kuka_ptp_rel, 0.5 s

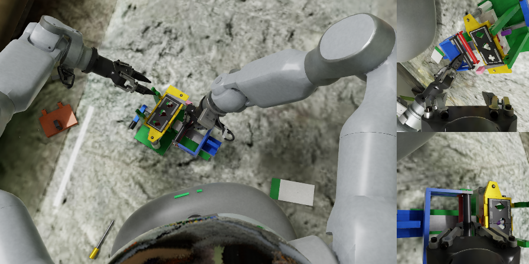R joints 27 68 -112 87 17 0 -14, 409 -23 160, 3 42 -91, 63 70 34, 15. L joints -19 -65 95 -43 97 -13 -75, 506 57 304, -32 -74 -59, 80 12 -59, 66. Camera 115 -5 1261, 24 -5 -97, -20 -98 0

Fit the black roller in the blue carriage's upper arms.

R: PTP_REL {A1 0.04, A2 0.03, A3 0.04, A4 0.26, A5 -0.07, A6 -0.36, A7 0.10}
R: GRIP(30.4)
L: GRIP(65.7)
